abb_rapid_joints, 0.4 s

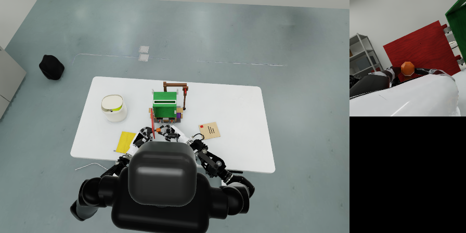R joints 18 -11 41 102 -51 -9 -18, 356 60 105, 8 96 28, 91 5 -42, 20, tips -25 136 200, -32 174 214, -39 127 163, -60 130 156, -82 134 150. L joints 12 11 -59 -91 38 -6 -21, 350 113 105, 37 -61 70, 91 9 -41, 33, tips 28 112 189, 30 181 200, 37 127 148, 58 132 141, 79 136 135. Camera -81 -48 1099, 47 2 -88, 4 -100 -1
T_ROB_R: MoveAbsJ [18.3,-11.5,41.1,101.7,-51.0,-8.8,-18.5], vmax, fine, tool0;
T_ROB_R: g_MoveTo 19.9;
T_ROB_R: Set_thumb [-25.0,135.9,200.1];
T_ROB_R: Set_index [-32.5,174.3,214.2];
T_ROB_R: Set_middle [-38.9,127.3,162.9];
T_ROB_R: Set_ring [-60.4,130.3,156.3];
T_ROB_R: Set_little [-81.5,133.8,150.2];
T_ROB_L: MoveAbsJ [12.1,10.8,-59.2,-90.9,38.4,-5.6,-21.0], vmax, fine, tool0;
T_ROB_L: g_MoveTo 32.9;
T_ROB_L: Set_thumb [28.0,111.9,189.2];
T_ROB_L: Set_index [30.0,181.0,199.7];
T_ROB_L: Set_middle [36.9,126.8,148.0];
T_ROB_L: Set_ring [58.3,132.0,141.4];
T_ROB_L: Set_little [79.5,136.0,134.9];

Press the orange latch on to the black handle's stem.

T_ROB_R: MoveAbsJ [18.4,-10.7,40.6,101.3,-51.5,-9.3,-18.5], vmax, fine, tool0;
T_ROB_R: g_MoveTo 1.7;
T_ROB_R: Set_thumb [-25.0,135.6,200.3];
T_ROB_R: Set_index [-32.4,174.6,214.2];
T_ROB_R: Set_ring [-60.3,130.3,156.2];
T_ROB_L: MoveAbsJ [12.1,10.8,-59.2,-91.0,38.4,-5.4,-21.0], vmax, fine, tool0;
T_ROB_L: g_MoveTo 16.1;
T_ROB_L: Set_thumb [28.0,111.6,189.3];
T_ROB_L: Set_index [30.0,180.8,199.7];
